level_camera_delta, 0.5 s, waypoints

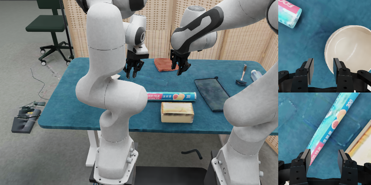R 188 587 930, -11 98 19, 48 22 -85, 40. L -46 682 1022, -14 98 -12, -87 -18 -46, 29. Camera 821, 0 62 78, 100 0 0

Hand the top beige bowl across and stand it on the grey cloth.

R498502508499503499501 L498501503497500502501
